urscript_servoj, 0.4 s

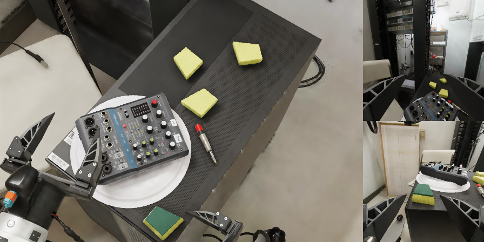R joints -105 -57 46 -84 11 -27 -2, 287 -22 22, 71 66 -23, 69 -73 2, 76. L joints 110 -92 -101 -110 -5 2 -42, 436 123 250, 85 -52 0, -52 -85 6, 79. Camera 111 16 902, 42 -9 -90, -21 -98 0
servoj([-1.8349, -0.9971, 0.7949, -1.4588, 0.1953, -0.4634, -0.0273]) # right
rq_move(11) # right
servoj([1.9133, -1.6107, -1.7593, -1.9192, -0.0873, 0.0288, -0.7362]) # left
rq_move(0) # left

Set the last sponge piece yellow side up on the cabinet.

servoj([-1.7567, -1.0842, 0.7762, -1.3574, 0.1851, -0.4528, -0.0072]) # right
rq_move(7) # right
